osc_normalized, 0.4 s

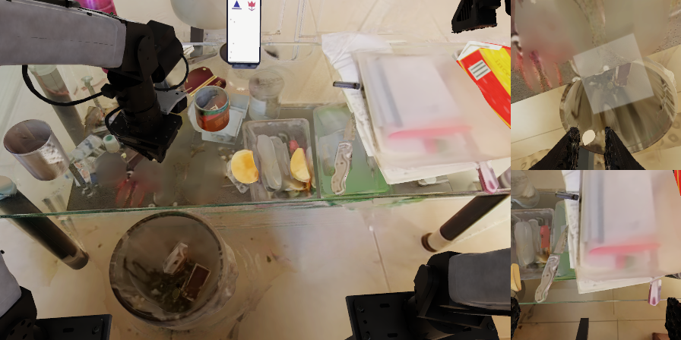R 275 -331 307, 48 -3 -88, -3 -100 1, 94. L 310 126 13, -1 -1 -100, -38 -93 1, 19. Camera -82 0 558, 54 -8 -84, -8 -100 5

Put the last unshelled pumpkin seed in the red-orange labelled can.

[0.000, 0.000, 0.000, 0.000, 0.000, 0.000, -1.00, -0.001, -0.001, 0.021, -0.019, 0.009, -0.010, 1.00]
